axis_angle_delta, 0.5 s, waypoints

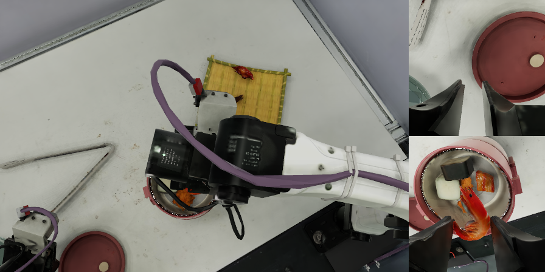R 234 -31 212, 32 1 -95, -51 -84 -19, 44. L 243 309 75, 30 -31 -90, -70 -71 1, 22. Camera 158 2 775, 23 -14 -96, -48 -88 1

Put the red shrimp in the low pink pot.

right position: 0.1 0.5 -5.1; rotation: -0.59 0.60 -0.54 13.1; gripper: 3.7
left position: 0.0 0.0 0.0; gripper: 2.2
